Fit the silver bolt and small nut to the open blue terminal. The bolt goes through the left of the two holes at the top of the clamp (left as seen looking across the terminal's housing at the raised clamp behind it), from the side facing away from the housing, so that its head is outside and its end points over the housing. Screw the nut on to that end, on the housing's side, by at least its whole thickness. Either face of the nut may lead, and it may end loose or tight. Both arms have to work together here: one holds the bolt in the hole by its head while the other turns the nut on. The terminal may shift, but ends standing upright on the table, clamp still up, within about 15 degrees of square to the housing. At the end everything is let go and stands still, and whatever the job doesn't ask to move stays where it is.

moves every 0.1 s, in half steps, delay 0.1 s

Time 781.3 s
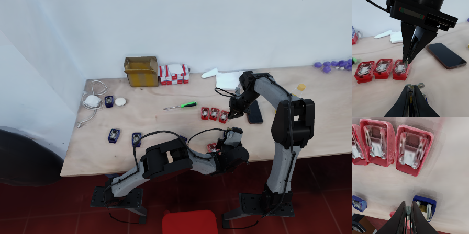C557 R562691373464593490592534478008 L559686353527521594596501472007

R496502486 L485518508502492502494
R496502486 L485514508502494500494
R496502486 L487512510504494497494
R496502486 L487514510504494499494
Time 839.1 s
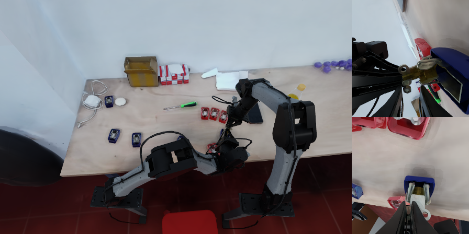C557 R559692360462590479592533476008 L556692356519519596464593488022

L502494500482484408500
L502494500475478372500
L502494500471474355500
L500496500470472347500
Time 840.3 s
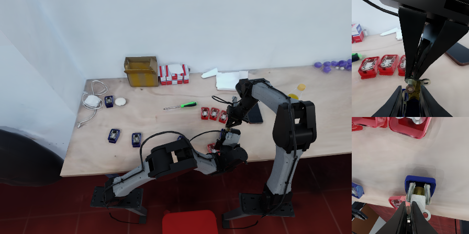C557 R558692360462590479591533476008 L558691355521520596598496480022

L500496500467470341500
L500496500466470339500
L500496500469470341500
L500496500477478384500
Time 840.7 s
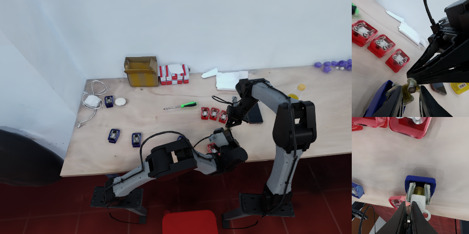C557 R558692360462590479591533476008 L558691355521519596569427499022

L500496500485486427500
L498496500493492463500
L500496500497496480500
L500496500498498488500
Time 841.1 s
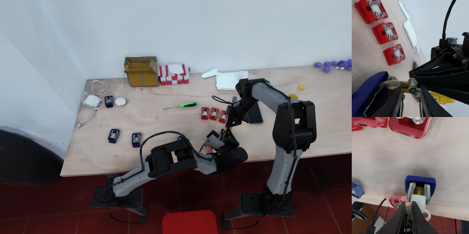C557 R558692360462590479591533476008 L558691356521519596537408510022

L500496500499498492500
hold
hold
hold
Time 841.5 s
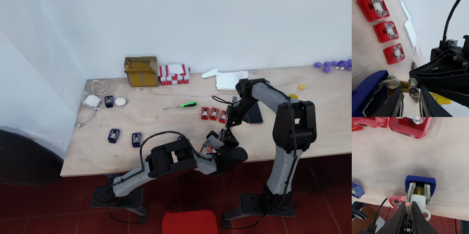C557 R558692360462590479591533476008 L558691356521519596533406511022

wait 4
R500502498
R500504498
R500504498 L500496500500500502478
R502504498 L500498500500500502478
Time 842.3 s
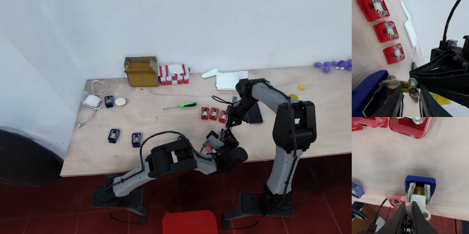C557 R558692360462590478591533476008 L558691356521519596533406511015

L498500500500500502494
L498500500500500502494
L498500500500500502494
R499502496 L498500500511508545494
R499502496 L498500500519516588494
R501502496 L498500500526522624494
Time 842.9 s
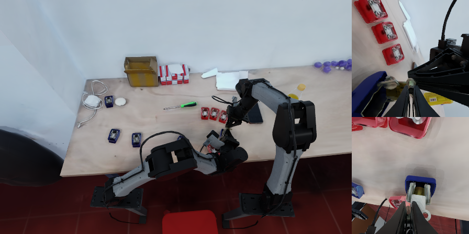C557 R558692360461590478591533476008 L558690356521519596541409509007

R503504495 L500502500529526643494
R505504495 L502502500530528653494
R505506495 L504502499532530661494
R505506495 L504502497532532665494
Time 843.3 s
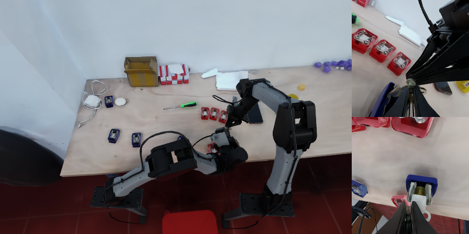C557 R558692360459589479590535474008 L557690356519518596586449492007

R505506495 L506502499532532667493
R505504495 L506502499532532665493
R506504497 L506500499532532663493
L502498500531530657493
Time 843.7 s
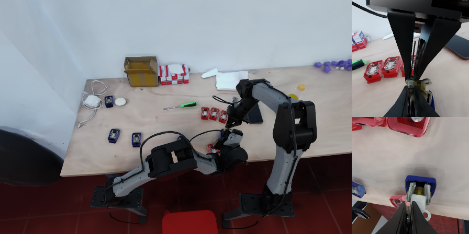C557 R558692360460589478590534474008 L557691355520520596593528475007

L500498502533528655493
L500496502532528653493
R498496502 L501494504532528653493
R498496502 L500494502532528651493
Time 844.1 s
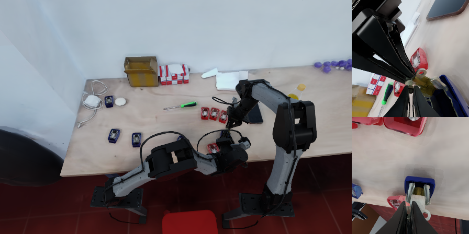C557 R559693359462590477591532475008 L557692355520520596541587473007

R496496503 L500494502534528651493
R496494503 L500494502524520610493
R498494502 L499496504516512566493
R498496502 L499494504508504529515
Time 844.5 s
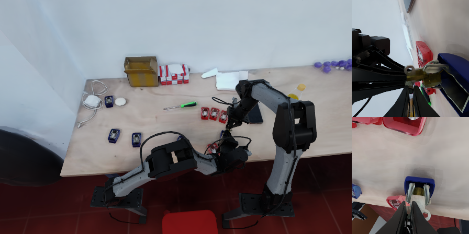C557 R559693359462590477591532476008 L557692355520520596475596486007

R498496502 L498496502504502512515
R498496502 L500496502503500504512
R498496502 L498496502
R498496502 L500496502
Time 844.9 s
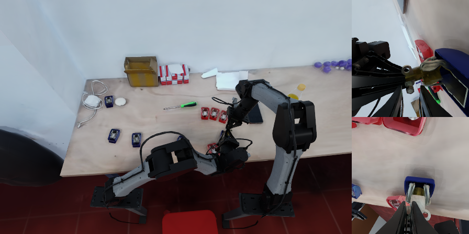C557 R559693359462590477592532476008 L557692355520520596464593489022

R498496502 L500496502
R496496503 L498498502491490453500
R496496503 L500498500481482410500
R498496502 L500498500474476374500
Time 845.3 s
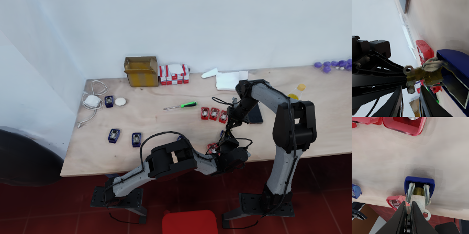C557 R559693359462590477592532476008 L557692355520519596473595487022

R498496502 L500498500471474355500
R498496502 L500498500470472347500
R498496502 L500498500467472343500
R496496501 L498500500467472343500
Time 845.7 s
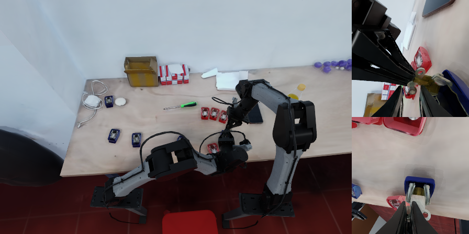C557 R559693359462590477591532476008 L558691355520519596538589474022

R498498502 L498500500467470341500
L500500500467472341500
L498500500467470341500
L498502500467472341500
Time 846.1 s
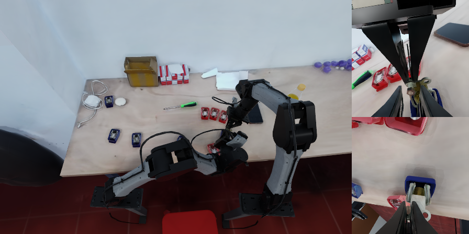C557 R558693359462590478591533476008 L558691355521520596590533474022

L500500500467472341500
L498502500467472341500
L498502500467472343500
L498502500467472343500
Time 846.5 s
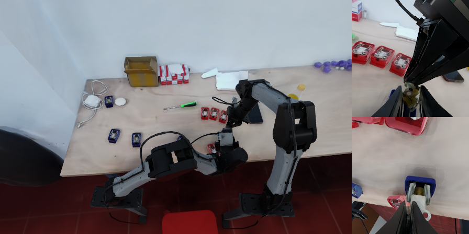C557 R558693359462590478591533476008 L558690355522519596590458488022

L498504498465472343500
L498504498475478386500
L498504500484486430500
L498504500491492465500
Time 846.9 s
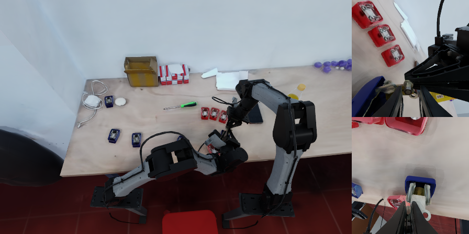C557 R558693359462590478591533476008 L558690355522518596544410507022

L498502500496496484500
L498502500497498492500
hold
hold
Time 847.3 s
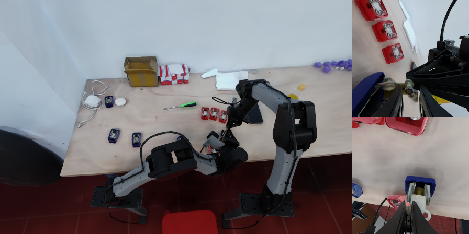C557 R558692359462590478591533476008 L558690355522518596534406510022

hold
hold
hold
L502498500500500502478
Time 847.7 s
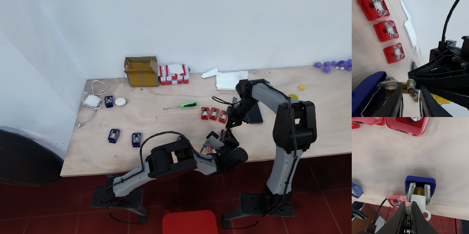C557 R558692360462590478591533476008 L558691355522519596533406511022

L500498500502500500478
L500498500500500500494
L500498500500500502493
L500498500500500500493
L500498500510508543493
R500500498 L500500500519516588493
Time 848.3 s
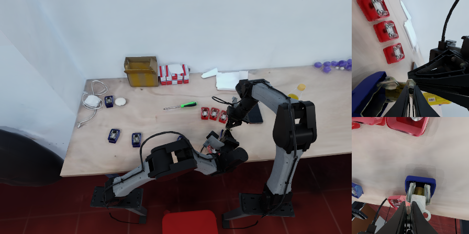C557 R558692360462590478591533476008 L558691355521519596535407511007

L500500500526522624493
L500500500528526639493
L500500500532528649493
L502498500532528653493
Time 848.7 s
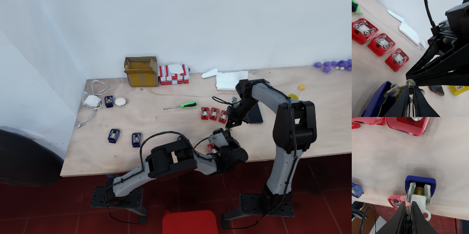C557 R558692360462590478591533476008 L558691355521519596578438495007

L502500500533528655493
L502500500533528655493
L502500500533528655493
L502500500533530655493
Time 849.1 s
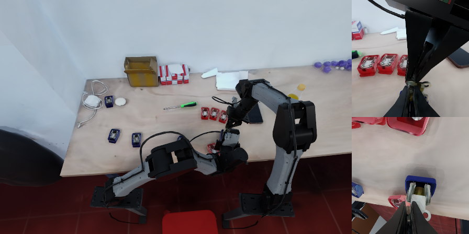C557 R558692360461590478591533476008 L558691355520520596597510478007

L502500502533530655493
L502500500531530657493
R504502497 L504500499531530659493
R504502497 L506500499531532659493
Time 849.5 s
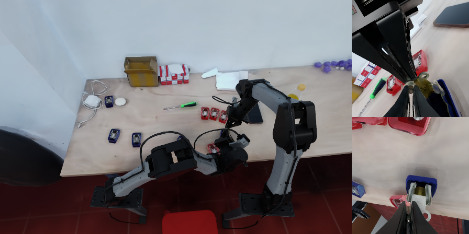C557 R558692360460589478590534474008 L557691355518519596561575473007

R504502497 L506502499531532659493
R504502497 L506502497529532659493
R504502497 L506502497521524616493
R504502497 L506502497512516571493
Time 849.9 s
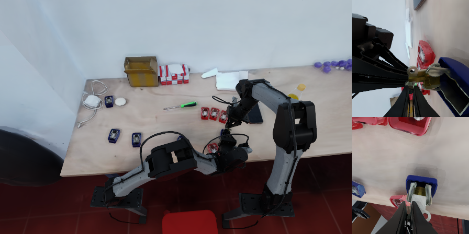C557 R558692360460589478591534475008 L556691355518519597489598483007

R504502497 L506502499505510536515
R504502497 L506502499503506518515
L506500499501504508512
R497500496 L506500499
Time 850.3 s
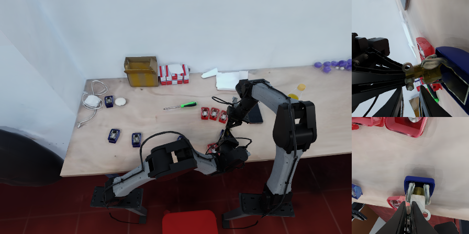C557 R559693360463590478592532476008 L556691356518519597467594488021

R495500497 L506500499
R495500497 L506500499
R495500497 L504500499489494455500
R496498499 L504500499481486412500
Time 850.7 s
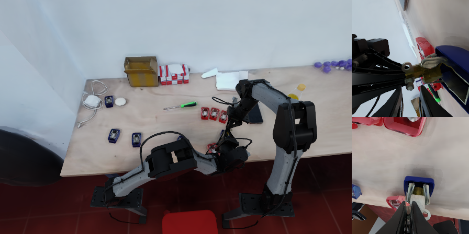C557 R559693359463590478592532476008 L556691355518519597467593488022

R494498501 L504500499474480374500
R494498501 L504498499471476355500
R496498501 L504498499470474347500
L502498500469472343500
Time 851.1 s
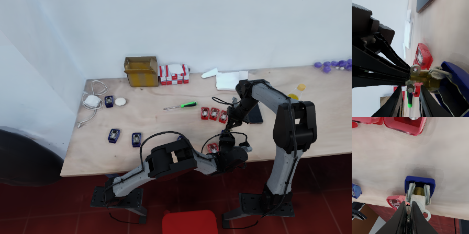C557 R559693359462590478591532476008 L557692355519520596519595477022

L502496500468472339500
L502496500468470337500
L502498500466470337500
L500498500466470337500
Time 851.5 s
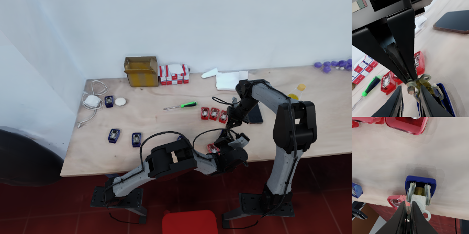C557 R558692359462590478591533476008 L557692355520520596581552472022

L500498502468470339500
L502496502468472339500
L502498500468472339500
L502498500468472339500
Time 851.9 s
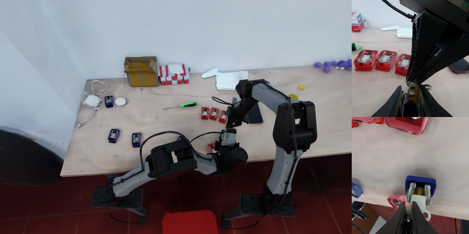C557 R558692359462590478591533476008 L558691355521520596596477484022

L500500500466472339500
L500500500466472339500
L500500500475478382500
L500500500485486427500
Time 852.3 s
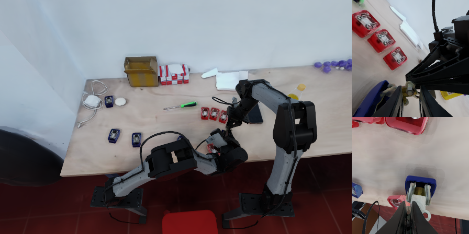C557 R558692359462590478591533476008 L558691355521519596555417504022

L500500500493492463500
L500500500497496480500
L500498500498498488500
L498500500499498494500
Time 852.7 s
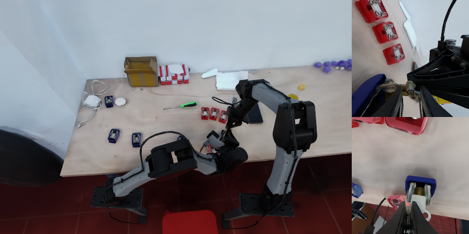C557 R558692359462590478591533476008 L558691355521519596536407510022

hold
hold
hold
L497498492
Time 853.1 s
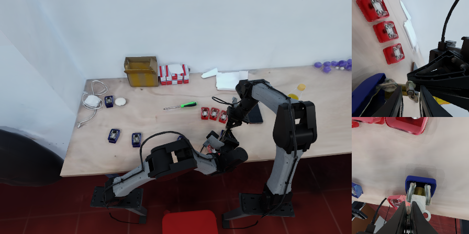C557 R558692359462590478591533476008 L558691355521519596533406511022

L496496484
L492494475
L489490465
L488490471
R500500500504500499492 L487476478
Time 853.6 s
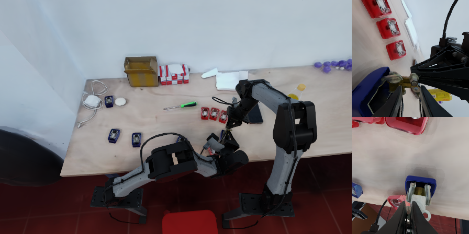C557 R558692359462590478591533476008 L558692352523519595534407511022

L485468482
R502502498506500499492 L485466482
R501504496 L488470484
R501506496504502497492 L488474484
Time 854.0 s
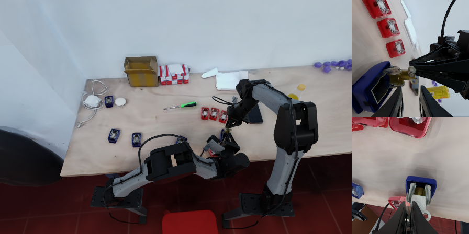C557 R558692360461590481591534477008 L558690349522519596534406511022

R503506495506502497492 L486476484
R503506493506500497492 L486478486
R503506493505500495492 L486476488
R503508495505500495492 L486478490
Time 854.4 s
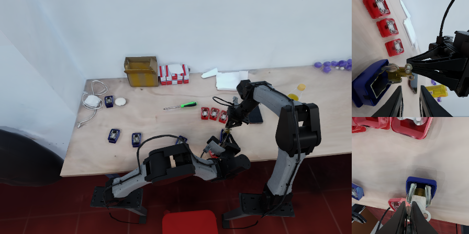C557 R558692360461591484591535477008 L557688348522519596533406511022

R503508493505500495492 L487480492
R503508493503500493492 L489482494
R501508494501500494492 L489484494
R501508496 L489484494
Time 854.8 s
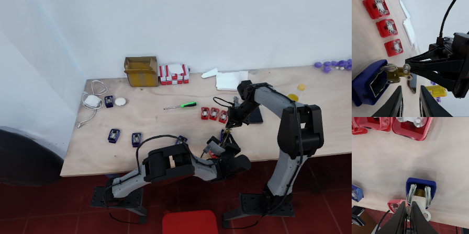C557 R558692360461591488591536478008 L557688347522519596533406511022

R501508494 L491486495
R501506496 L496490499
R502504498 L496498501
hold
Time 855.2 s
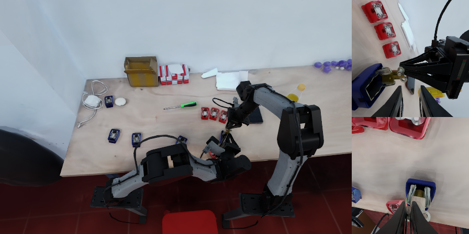C557 R558693359463592487591534478008 L556685347521518596533406511022

hold
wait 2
R500502500500500500514
R500500500500500500511
R500500500500500500508
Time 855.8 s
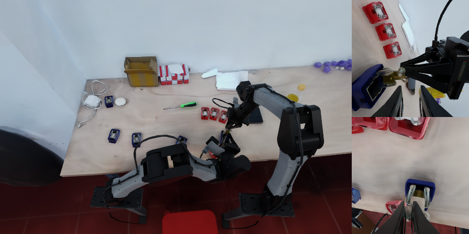C557 R559693359463592488592534478015 L556686347521518596534406511022

R500500500
hold
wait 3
R502492514 L500492498501502510500
R506486527 L499484494505504518500
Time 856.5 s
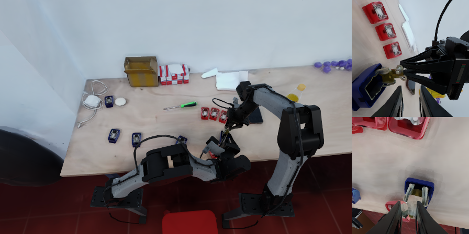C557 R559693359463592488592534478019 L556686346521519596534407511022

R505466536 L501474492506506525500
R505460536 L501472490506506527500
R504466528 L501474490506506527500
R505480521 L501480492505504521500
